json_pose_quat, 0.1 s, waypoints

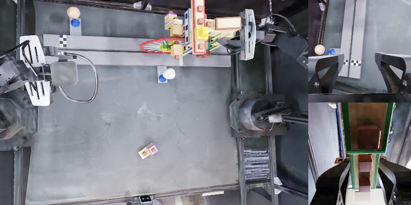R 247 -177 279, -3 100 -7, -100 -3 -6, 31. L 131 270 248, 30 -50 -81, -95 -12 -28, 50. Camera -4 197 870, 7 -27 -96, -2 -96 27
{"right": {"position": [0.247, -0.177, 0.279], "rotation": [0.492, -0.540, 0.493, 0.473], "gripper": 0.031}, "left": {"position": [0.131, 0.270, 0.248], "rotation": [0.080, 0.686, -0.660, 0.297], "gripper": 0.050}}

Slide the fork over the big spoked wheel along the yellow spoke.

{"right": {"position": [0.250, -0.174, 0.263], "rotation": [0.486, -0.535, 0.498, 0.480], "gripper": 0.000}, "left": {"position": [0.130, 0.270, 0.248], "rotation": [0.076, 0.686, -0.661, 0.295]}}
